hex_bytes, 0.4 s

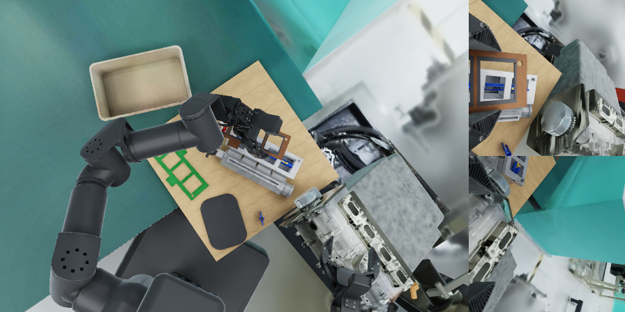R 328 1261 -170, 24 57 79, 96 -2 -27, 108. L 107 1328 100, 54 78 -32, -37 -12 -92, 78. Camera 1532, 0 100 5, 100 0 0

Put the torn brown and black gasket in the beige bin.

8008008008008008000005F673B6198947EC71460E
